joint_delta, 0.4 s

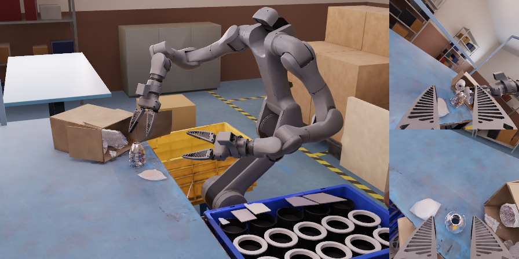R joints -29 -51 -36 -115 90 -78 -26, 553 -110 157, 42 34 -84, 64 -77 1, 85. L joints 102 13 -34 -121 -53 48 -45, 440 217 204, 76 -64 -9, -41 -58 71, 87. Camera 968 1747 857, -32 -88 -34, -94 34 0

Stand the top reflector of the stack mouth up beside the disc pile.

R546504449540479512534502 L500500500500500499499501
